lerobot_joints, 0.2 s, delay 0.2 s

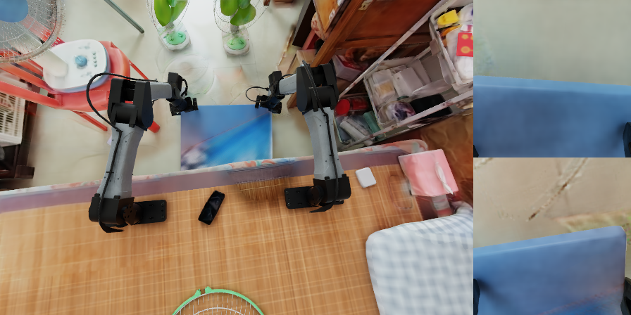R joints 4 170 109 -20 -7 19, 484 -248 87, 14 14 -98, -24 -96 -17, 98. L joints -11 176 122 -27 7 -17, 501 183 87, 13 -15 -98, 9 -98 17, 98. Camera 42 -13 920, 20 -6 -98, -9 -100 4
{"right_j1.pos": 3.9, "right_j2.pos": 170.5, "right_j3.pos": 109.0, "right_j4.pos": -19.7, "right_j5.pos": -7.3, "right_j6.pos": 19.0, "right_grip.pos": 100, "left_j1.pos": -10.7, "left_j2.pos": 176.2, "left_j3.pos": 122.3, "left_j4.pos": -27.0, "left_j5.pos": 7.1, "left_j6.pos": -17.2, "left_grip.pos": 100}

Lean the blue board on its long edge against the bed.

{"right_j1.pos": 4.1, "right_j2.pos": 165.3, "right_j3.pos": 108.1, "right_j4.pos": -22.7, "right_j5.pos": -14.8, "right_j6.pos": 17.4, "right_grip.pos": 100, "left_j1.pos": -11.1, "left_j2.pos": 171.3, "left_j3.pos": 121.5, "left_j4.pos": -29.5, "left_j5.pos": 13.7, "left_j6.pos": -16.3, "left_grip.pos": 100}
